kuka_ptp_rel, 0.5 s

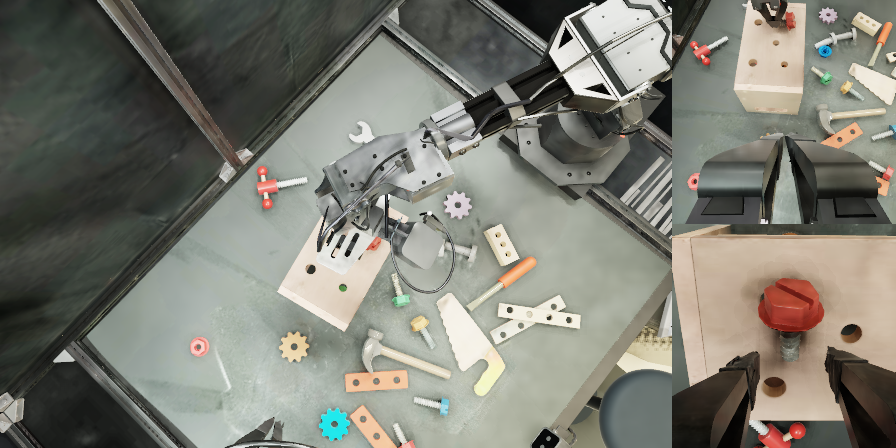R joints -23 24 -18 5 88 -126, 162 -38 162, -13 -3 -99, -26 97 1, 34. L joints 10 -45 35 6 59 -4, 75 210 306, 18 -65 -74, -96 -27 1, 0. Camera 115 62 807, 12 -13 -98, -74 -67 0

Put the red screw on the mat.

R: PTP_REL {A1 0.10, A2 0.24, A3 2.52, A4 -0.01, A5 -2.80, A6 0.02}
R: GRIP(34.3)
